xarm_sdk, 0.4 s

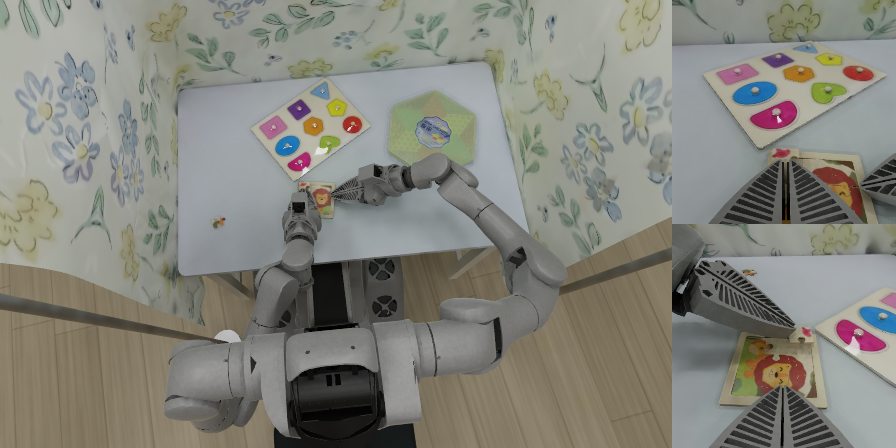R 461 -44 20, 11 78 -61, 99 -13 1, 0. L 471 44 36, 78 -6 -62, -7 -100 0, 3. Camera -11 -11 1272, 29 -2 -96, -10 -99 -1
right.set_servo_cartesian([461.0, -44.4, 20.1, 178.9, -52.3, 83.2])
right.set_gripper_position(0)
left.set_servo_cartesian([471.1, 43.8, 36.3, 179.8, -51.8, -4.0])
left.set_gripper_position(20)

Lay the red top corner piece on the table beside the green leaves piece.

right.set_servo_cartesian([459.0, -45.6, 16.9, 179.6, -52.0, 82.5])
left.set_servo_cartesian([466.4, 103.9, 37.9, 180.0, -51.5, 1.7])
left.set_gripper_position(0)
